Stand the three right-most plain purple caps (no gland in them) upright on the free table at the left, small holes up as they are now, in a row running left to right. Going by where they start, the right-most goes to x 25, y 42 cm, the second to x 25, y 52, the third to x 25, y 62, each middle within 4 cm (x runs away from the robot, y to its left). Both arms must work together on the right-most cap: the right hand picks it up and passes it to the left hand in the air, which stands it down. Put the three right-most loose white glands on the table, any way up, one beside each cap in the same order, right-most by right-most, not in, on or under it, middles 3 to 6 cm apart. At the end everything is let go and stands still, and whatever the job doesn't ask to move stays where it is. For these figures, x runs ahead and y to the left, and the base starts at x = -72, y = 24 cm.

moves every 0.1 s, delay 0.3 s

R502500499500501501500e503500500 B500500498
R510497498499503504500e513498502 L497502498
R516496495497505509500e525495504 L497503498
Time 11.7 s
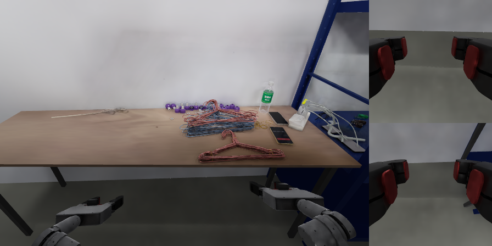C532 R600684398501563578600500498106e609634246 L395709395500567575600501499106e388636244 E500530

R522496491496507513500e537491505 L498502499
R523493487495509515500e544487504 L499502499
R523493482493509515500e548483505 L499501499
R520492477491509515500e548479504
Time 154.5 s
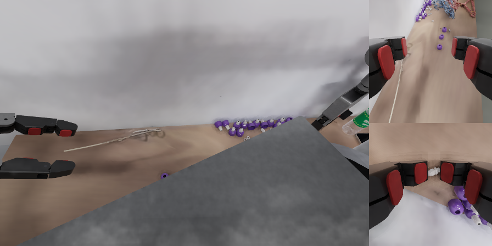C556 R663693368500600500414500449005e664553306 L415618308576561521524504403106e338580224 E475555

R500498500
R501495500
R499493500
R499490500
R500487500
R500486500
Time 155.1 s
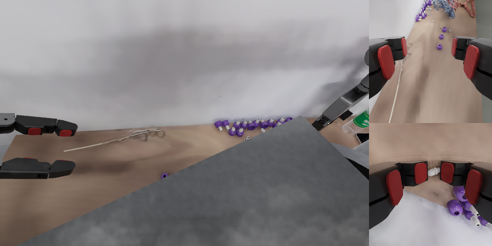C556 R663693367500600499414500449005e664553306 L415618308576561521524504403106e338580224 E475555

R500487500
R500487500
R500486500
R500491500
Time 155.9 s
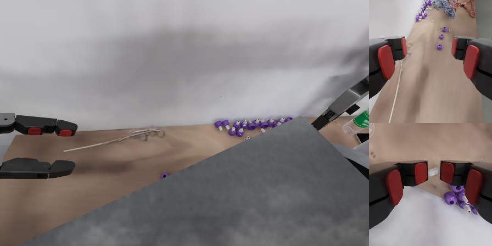C556 R662684368500600500414499449005e665550303 L415618308576561521524504403106e338580224 E475555

R467465488499495507500e503488486
R445438475499490512500e504478475
R436424464499485513500e503473467
R445429458499483511500e502476468
R466452467500487506500e500484477
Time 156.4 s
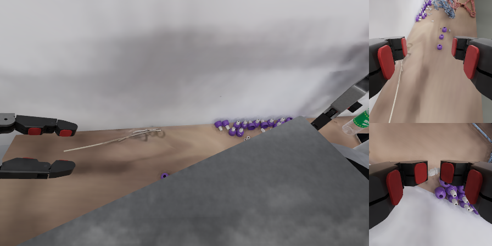C556 R650670363491600498419491442005e666546298 L415618308576561521524504403106e338580224 E475555

R487480485500495502500e500493489
R498496497
hold
hold
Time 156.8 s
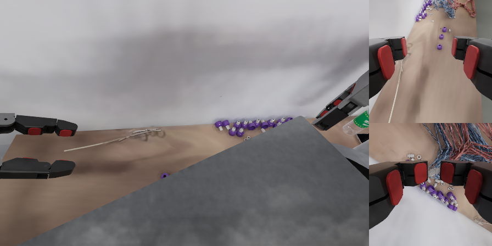C556 R634649350481598495431483429004e667539289 L415618308576561521524504403106e338580224 E475555

hold
R492502497499497501500e501504503
R472506488497489503500e502516512
R450510476495479506500e502529523
R436510467494469507500e499540534
R434507465495462506500e493547545
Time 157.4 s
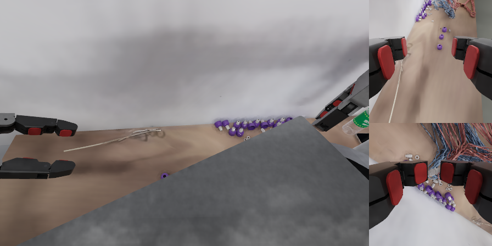C556 R631651348480598492435481426004e667543292 L415618308576561521524504403106e338580224 E475555

R442503466498457504500e485548552
R454497477502455502500e477544556
R468496488506456499500e469538556
R478494502510459498500e465529552
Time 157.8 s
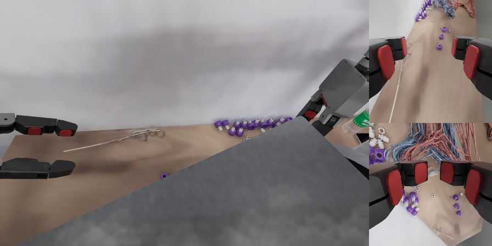C556 R604654334481595474483471406004e663559308 L415618308576561521524504403106e338580224 E475555

R485493512511465497500e465520544
R490493516510474497500e470512534
R494495513506485498500e481506520
R497498506502494499500e492502508
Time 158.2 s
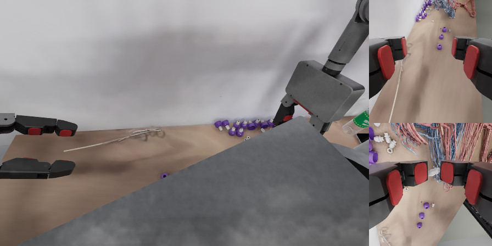C556 R594651332498598479538481410004e652571327 L415618308576561521524504403106e338580224 E475555

R499499501
hold
hold
hold
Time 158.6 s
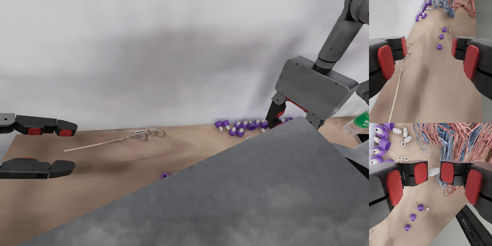C556 R592650336502599484550485415004e646574334 L415618308576561521524504403106e338580224 E475555

R497501501500499501500e499501500
R489505503500496501500e493504506
R478511505499493501500e482508514
R466517507498489502500e472512521
R456521508499486502500e463515524
